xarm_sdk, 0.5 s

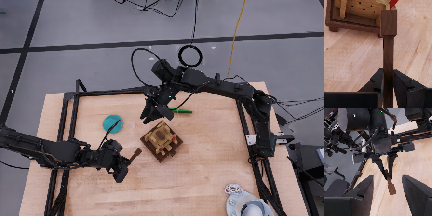R 82 50 283, -60 71 -37, 75 35 -55, 30. L -40 135 135, 6 -67 -74, -76 -51 40, 11. Camera -231 -5 996, 44 -1 -90, -6 -100 -1
right.set_servo_cartesian([81.7, 50.1, 282.6, -123.5, -48.4, 66.6])
right.set_gripper_position(296)
left.set_servo_cartesian([-40.2, 135.2, 134.8, 151.7, -32.4, -39.7])
left.set_gripper_position(107)

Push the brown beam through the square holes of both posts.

right.set_gripper_position(299)
left.set_servo_cartesian([9.5, 108.8, 221.9, 128.3, -46.0, -21.4])
left.set_gripper_position(0)
